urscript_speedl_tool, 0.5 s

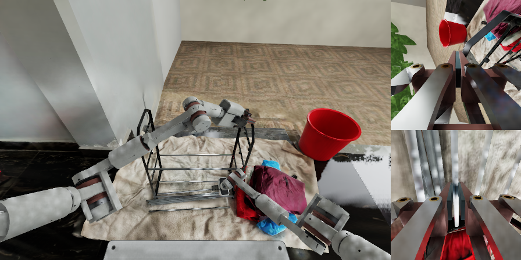R 141 1015 527, 2 91 41, -8 -41 91, 8. L 218 490 541, 73 55 40, -49 83 -26, 0. Base. Camera 1051, 0 71 71, 100 0 0

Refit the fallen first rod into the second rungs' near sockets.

speedl(in_tool([-0.008, 0.017, -0.019, 0.01, -0.05, -0.05]), a=5) # right
rq_move(255) # right
speedl(in_tool([0.000, 0.000, 0.000, 0.00, 0.00, 0.00]), a=5) # left
rq_move(255) # left
set_base([0.000, 0.000, 0.000])
